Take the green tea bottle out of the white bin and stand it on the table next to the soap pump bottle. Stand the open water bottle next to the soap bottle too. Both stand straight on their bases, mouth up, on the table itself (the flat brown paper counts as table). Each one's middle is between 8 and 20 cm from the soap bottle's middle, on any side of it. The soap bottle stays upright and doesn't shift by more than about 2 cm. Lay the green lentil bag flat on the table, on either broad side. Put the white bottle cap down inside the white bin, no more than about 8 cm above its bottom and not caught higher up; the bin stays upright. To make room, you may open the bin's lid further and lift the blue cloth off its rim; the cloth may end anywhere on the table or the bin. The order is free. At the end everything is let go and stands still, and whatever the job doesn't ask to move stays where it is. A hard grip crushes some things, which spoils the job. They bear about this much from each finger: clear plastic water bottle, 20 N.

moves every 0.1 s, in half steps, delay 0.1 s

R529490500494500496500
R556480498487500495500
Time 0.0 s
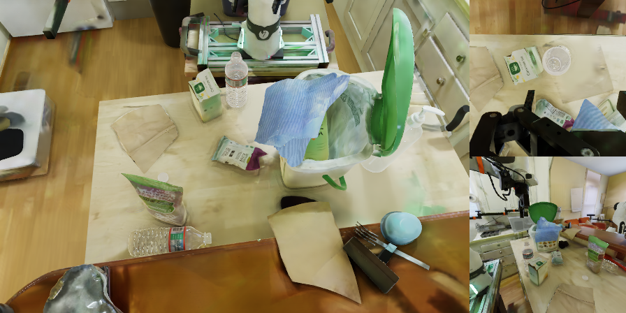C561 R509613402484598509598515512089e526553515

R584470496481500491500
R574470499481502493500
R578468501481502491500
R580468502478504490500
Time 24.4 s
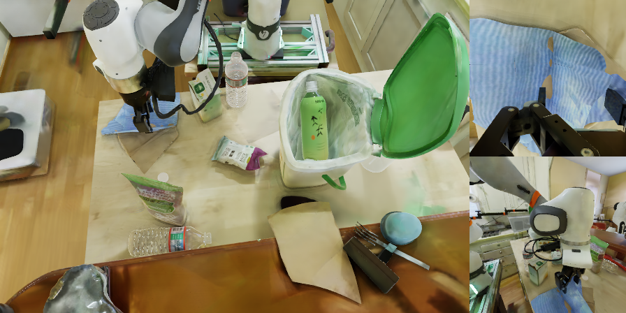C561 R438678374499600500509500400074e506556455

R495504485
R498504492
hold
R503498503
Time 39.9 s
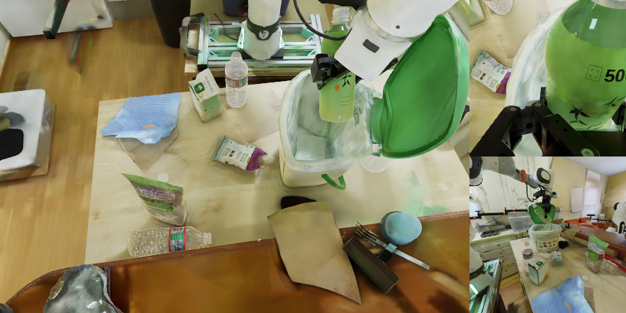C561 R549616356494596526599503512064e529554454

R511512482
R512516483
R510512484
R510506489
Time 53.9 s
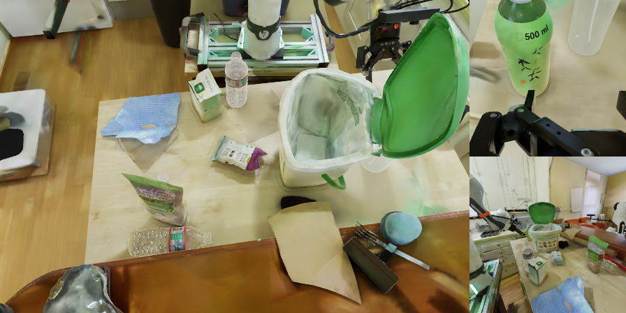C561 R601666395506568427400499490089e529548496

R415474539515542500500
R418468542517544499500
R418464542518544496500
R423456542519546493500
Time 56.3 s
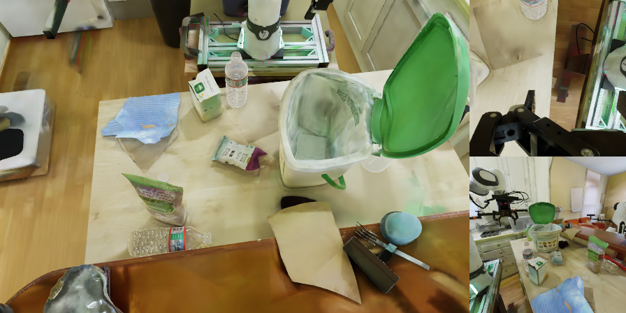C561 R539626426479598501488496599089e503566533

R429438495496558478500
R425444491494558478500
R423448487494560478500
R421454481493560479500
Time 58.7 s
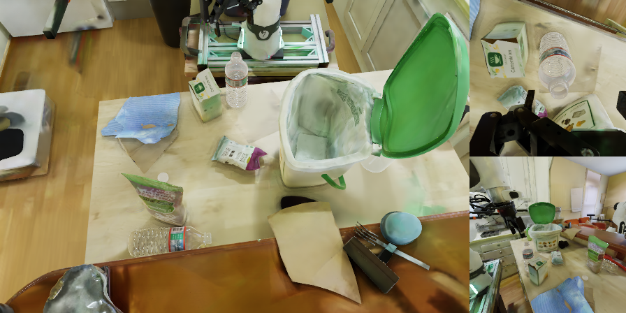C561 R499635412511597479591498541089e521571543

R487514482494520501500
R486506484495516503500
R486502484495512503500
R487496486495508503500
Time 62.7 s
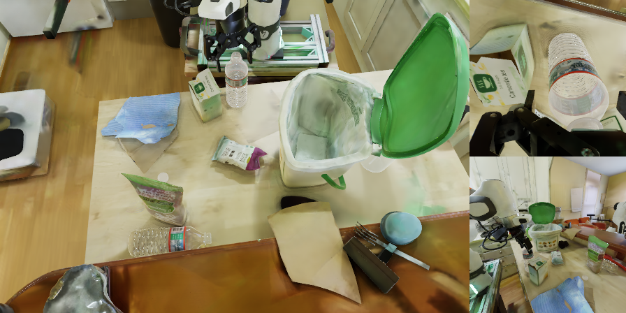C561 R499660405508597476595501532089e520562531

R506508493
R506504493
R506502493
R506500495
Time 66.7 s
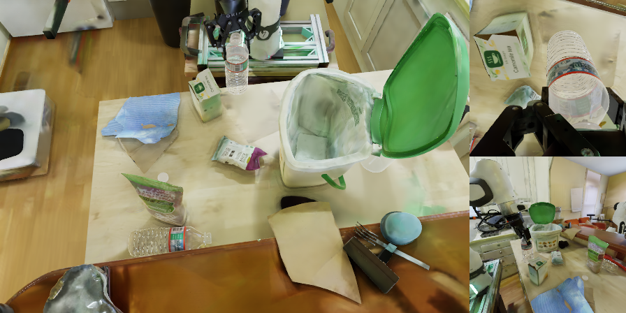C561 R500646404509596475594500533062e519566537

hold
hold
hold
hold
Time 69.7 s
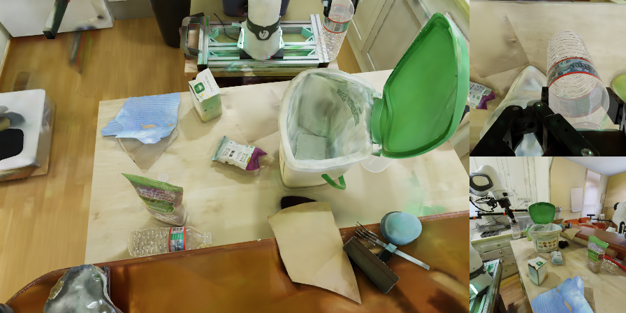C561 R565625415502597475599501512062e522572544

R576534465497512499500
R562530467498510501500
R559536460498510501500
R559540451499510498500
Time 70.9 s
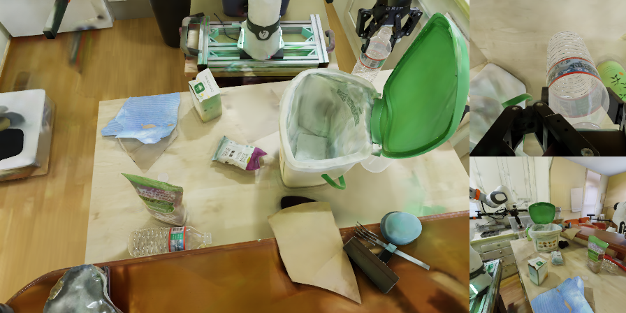C561 R591643400501597475600499500062e535556520

R505564434496510502500
R499558441497510503500
R493552452495506504500
R489544461495504504500
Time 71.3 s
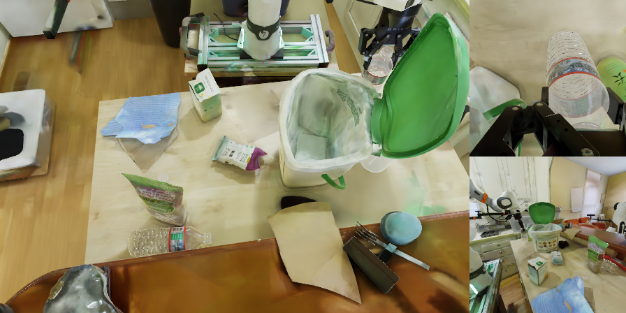C561 R593652395501597476600498496062e538553511

R484538470495502504500
R479528474494502505500
R477524478494502505500
R475522479492502506500
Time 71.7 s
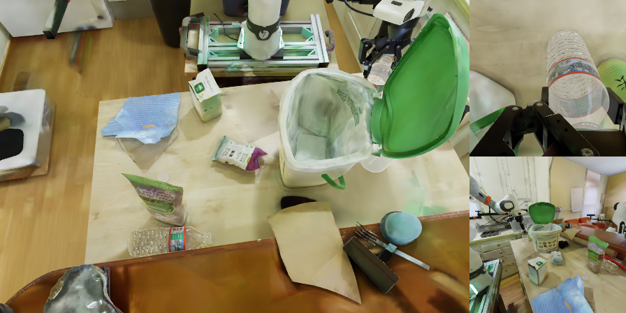C561 R595657394501597477600498496062e539551506

R473524479492502506500
R471520480492502506500
R469520481492502506500
R469522481492502506500
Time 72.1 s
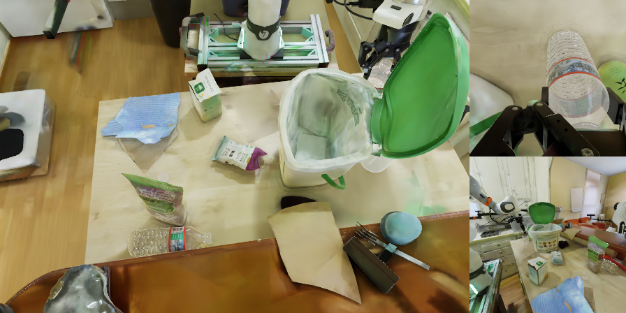C561 R595659393501597477600498495062e540551504

R469520481492500506500
R469516481492500506500
R469512481492500506500
R468508479492502506500
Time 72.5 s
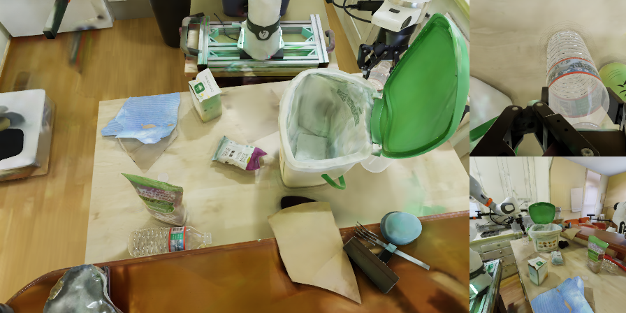C561 R595661393501597477600498496062e540551503

R467506482492502506500
R471506485494502505521
R481504491495500504521
R488502497499500503519
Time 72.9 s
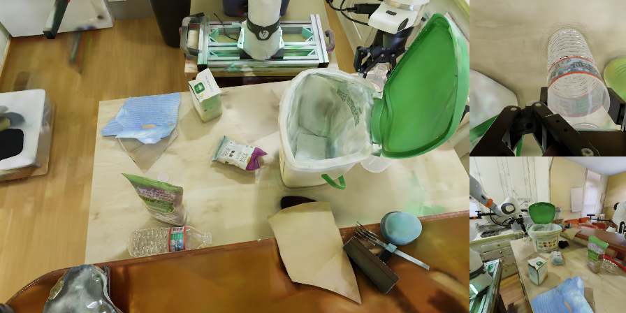C561 R592662391499597474600500495074e540551503

R496498500498500501509
R500496500
R501496502
R501496502
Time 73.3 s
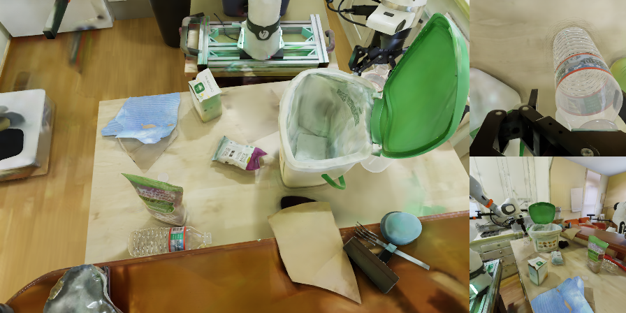C561 R591662391499597474600500495083e541551503

hold
hold
hold
hold
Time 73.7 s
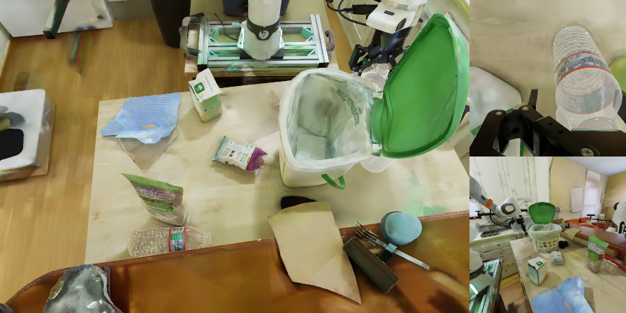C561 R592661391498596473600500495083e541551504

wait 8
R507488506
R515474509
R514444516
R513414523
R508384527502490499500
R503366530502480499500
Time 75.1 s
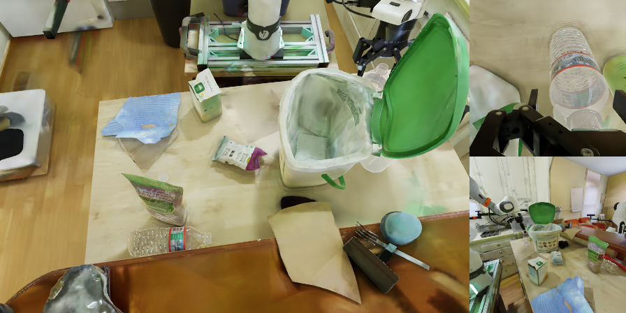C561 R593654393498596473600501495083e539552510

R493354532502466499500
R485350534504454498500
R464350528504450498500
R448352522505450497500
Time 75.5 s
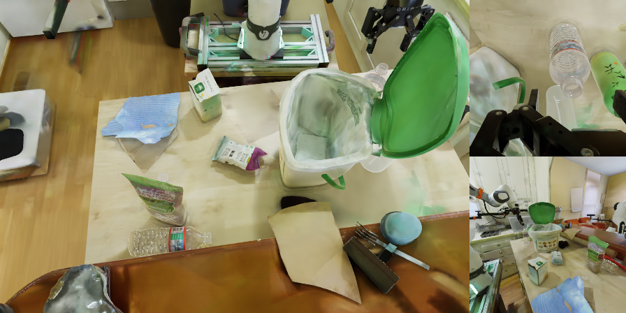C561 R591633397502596472599502513083e533555520

R420372504505456497500
R397392488505460497500
R393430474504468498500
R395460467504476500500
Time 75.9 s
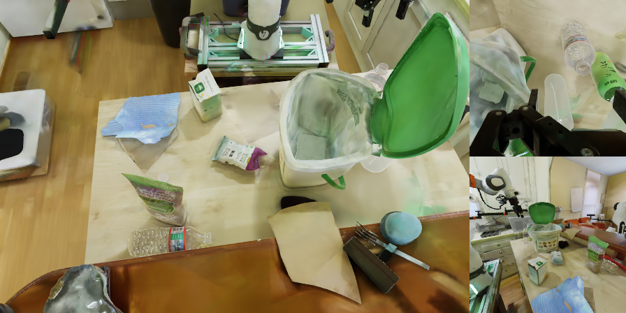C561 R579616397509596474595499531083e526558525

R400482465503480503500
R425492471503486505500
R423502467503488505500
R417510463503490505500
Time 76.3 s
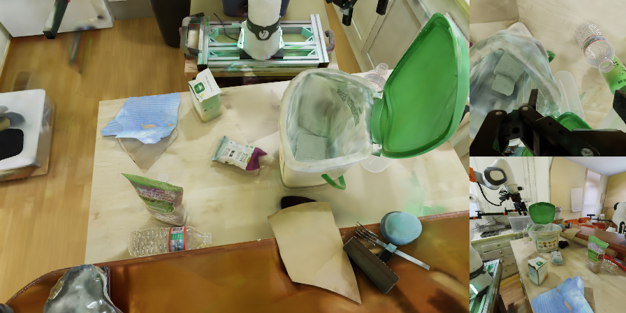C561 R567613393512596474593498537083e524558525

R403516457503492505500
R416516462503494505500
R416520457503496505500
R415524454503496505500
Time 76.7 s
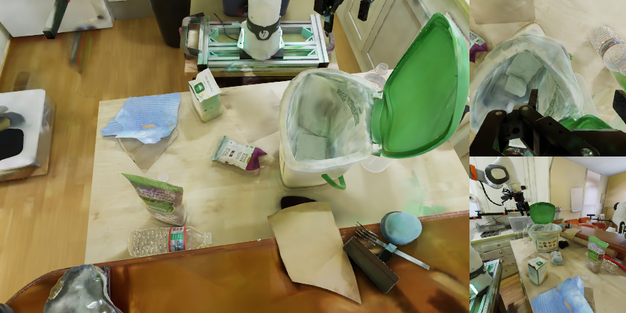C561 R557614390512596476592498538083e523556523

R407528446
R420526451
R417528450500500504500
R412530448500504504500
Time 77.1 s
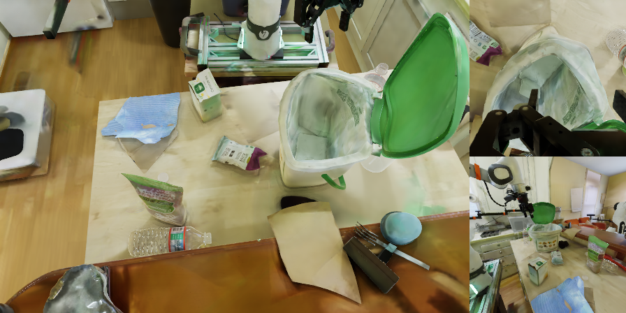C561 R546618385512597477593498538083e524555519

R404532445500506504500
R416526453500504504500
R414528452503508505500
R411528451503510505500
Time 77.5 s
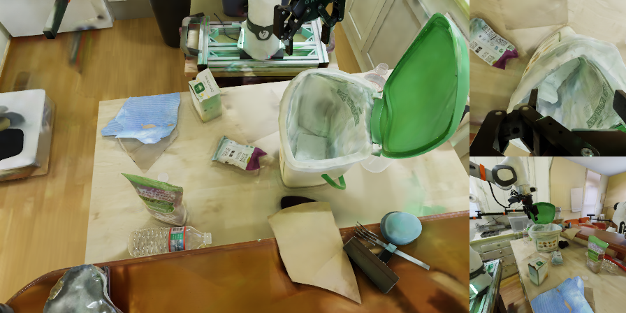C561 R536621380511597477594498533083e524553515

R404528445504514505500
R417522450503510505500
R413522445505514506500
R408522443507516506500
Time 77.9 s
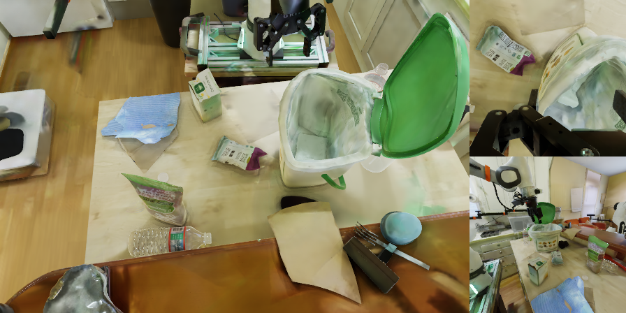C561 R526625376509597478596497526083e525551510

R400526441507522506500
R413522445507520506500
R410524444507522506467
R408526443509524505467
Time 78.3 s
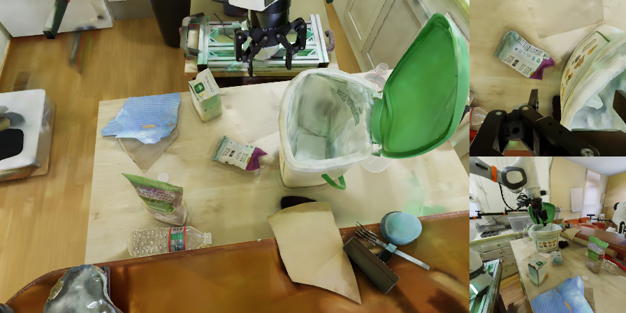C561 R516629371506598480599497517080e525549502

R398528441509526505469
R410524449507522506480
R410532449509522505490
R410538449509524505500
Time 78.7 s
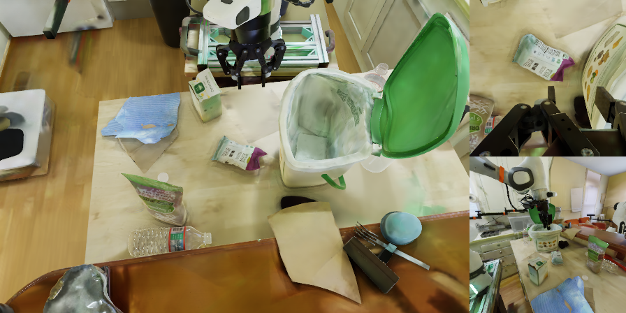C561 R505633366504598483600497505049e524548494

R403544448509528505500
R415538454507524506500
R412542453509524505500
R409544452509524505500
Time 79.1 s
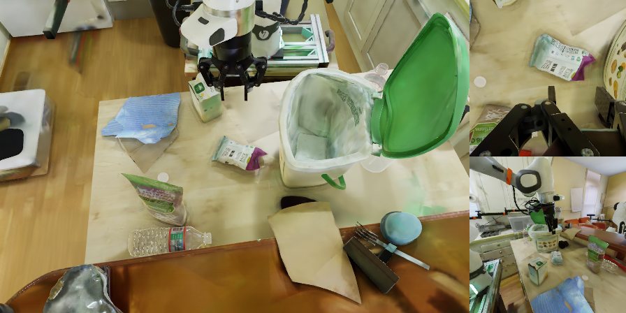C561 R496638361503599486600496493049e523547485

R400550449509528505500
R411542455507522506500
R410546453509522505500
R408548452509524505500
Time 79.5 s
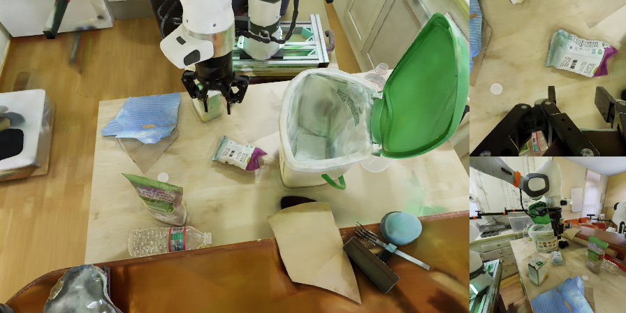C561 R487644357501599489598496481049e520548475

R400552449509526505500
R412546457508520503500
R409550456508520503500
R408552454508522503500
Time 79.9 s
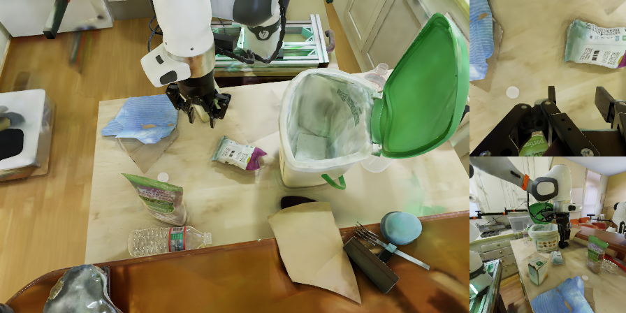C561 R477650353500600492595497470049e517550465

R404556450510524502500
R418548456507520501500
R417552455509520500500
R415556455508520498500
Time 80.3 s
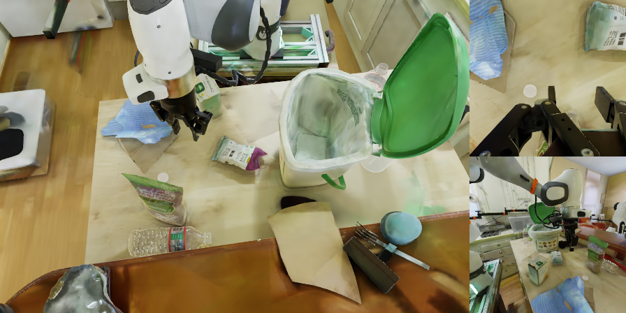C561 R467656348499600495592499460049e514554456

R414558456508520498500
R423552463507518497500
R434552467507512497500
R445548472507508497500
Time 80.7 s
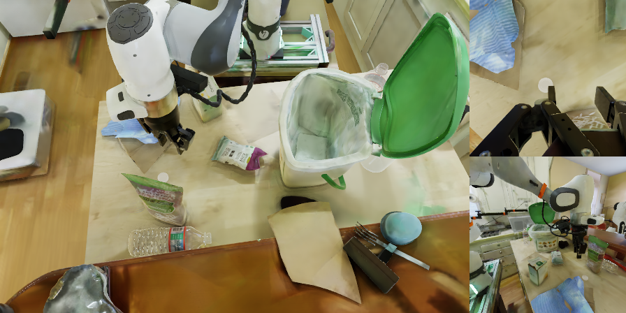C561 R458663344499600497588500453049e510558447

R452544476505506497500
R456540481505504497500
R460534485504504498500
R463530486
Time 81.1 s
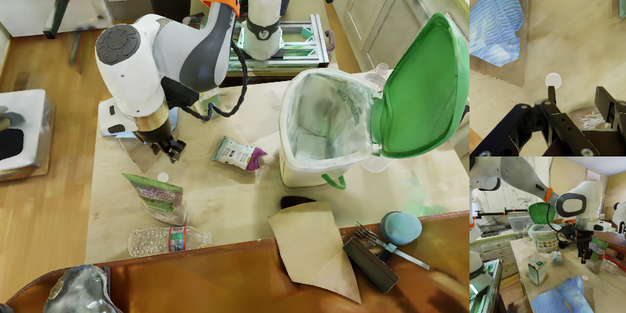C561 R453668341499600499587500451049e508562442

R466526489
R468526488
R468526488
R468526488
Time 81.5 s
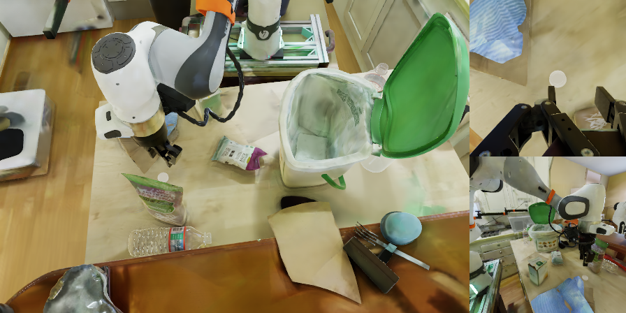C561 R452670340499600499587501450049e507563440

R471524489
R473520490
R477516493
R478514495
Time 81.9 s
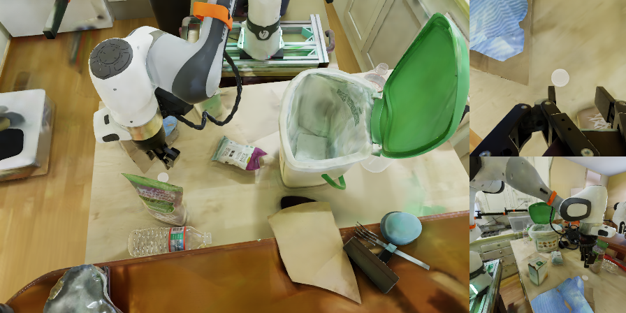C561 R451671340499600499586501449049e506564439

R478512495
R479512497
R480512496
R488510497
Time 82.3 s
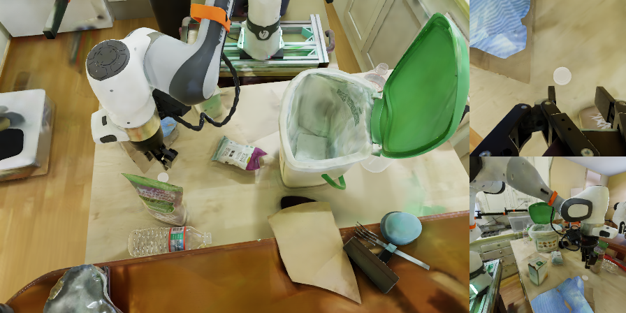C561 R449672339499600499586500449049e506565438

R495506498
hold
R503496501
R503494503
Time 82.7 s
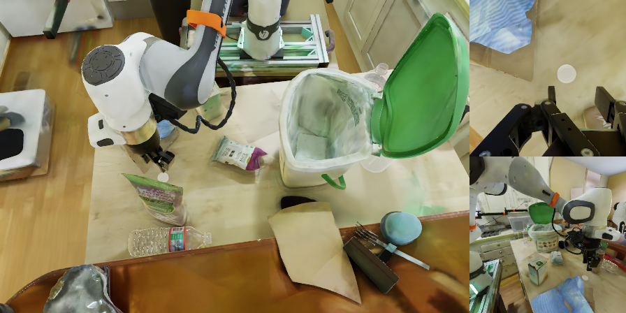C561 R447673339499600499587500450049e505566437

R504496505
R504496505
R504498505
R504498505
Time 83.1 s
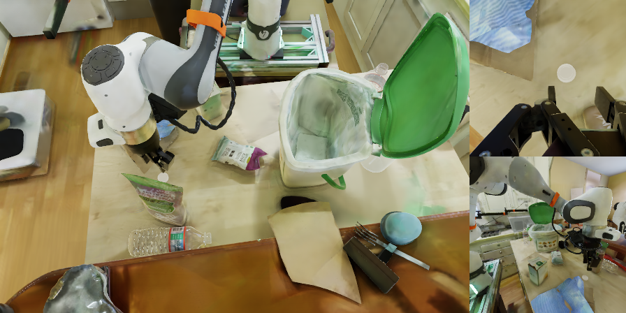C561 R447673339499600499587500450049e505566437

R503496503
R503496503
R503496503
R501526502
R499556498
R497574499
R496586495
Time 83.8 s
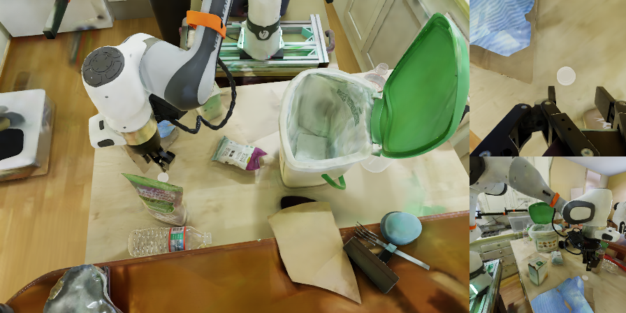C561 R448676339500600501587500450049e505567436

R494582492
R494572492
R496558491
R497548493
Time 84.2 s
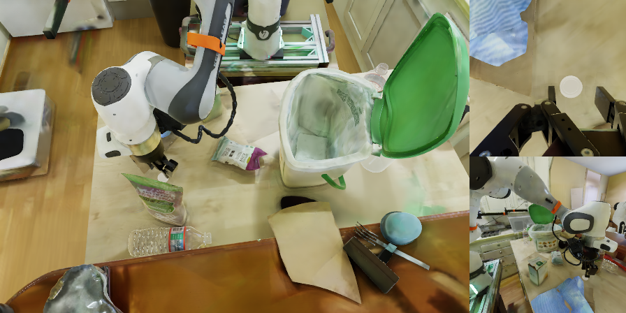C561 R447686339500600502586501450049e504570432

R498534492
R499530494
R499530494
R499532494
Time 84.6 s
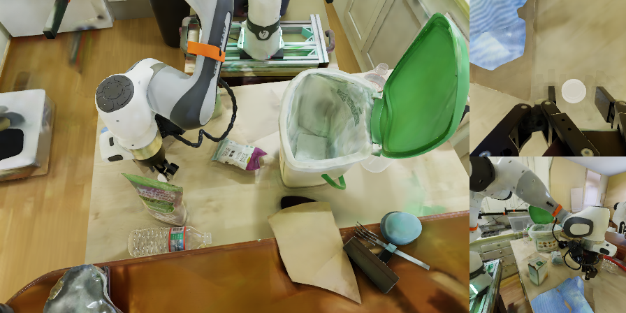C561 R447689339500600502586501450049e503572431

R499534494
R499536494
R499530494
R499524494
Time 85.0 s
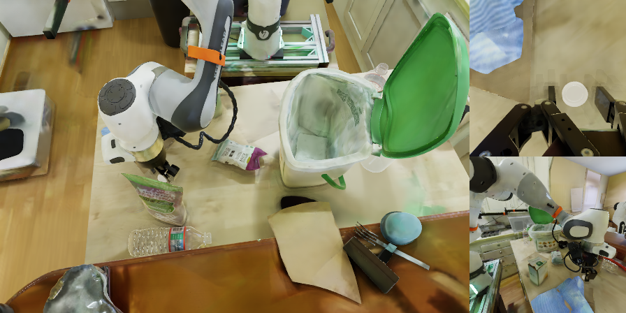C561 R447692339500600502586501450049e503573430

R499518494
R499516494
R498514496
R497510499
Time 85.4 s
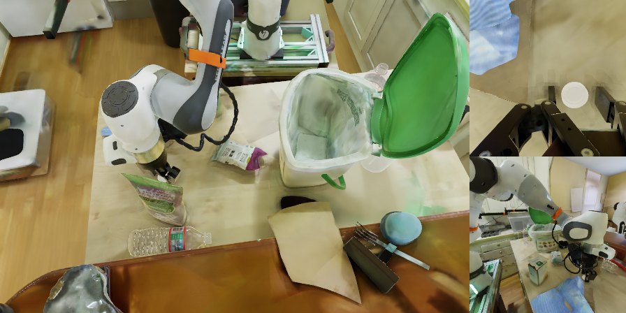C561 R447693338499600500587501450049e503573430

R498504501
hold
hold
hold
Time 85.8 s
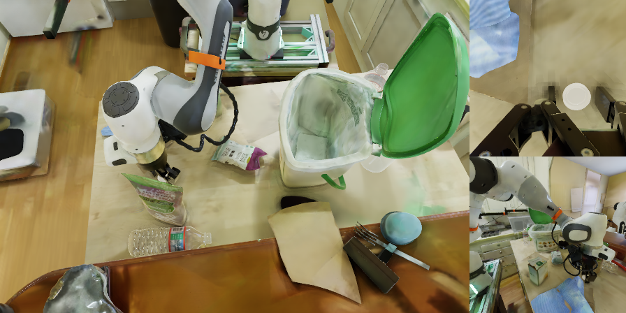C561 R447694338500600499587500450049e502573430

hold
R501498502502502499460
R501498502502502499460
R501498502502502499460
R499502503502502499464
